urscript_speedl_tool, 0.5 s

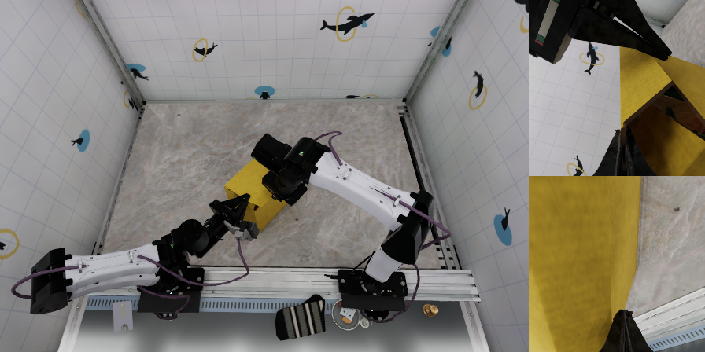R 16 727 362, -18 97 16, 72 24 -65, 0. L -73 714 343, 67 0 75, 25 94 -23, 2. Camera 946, -3 87 50, 100 3 0

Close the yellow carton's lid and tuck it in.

speedl(in_tool([0.000, -0.015, 0.005, -0.01, 0.00, 0.00]), a=5) # right
rq_move(255) # right
speedl(in_tool([0.000, 0.000, 0.000, 0.00, 0.00, 0.00]), a=5) # left
rq_move(255) # left
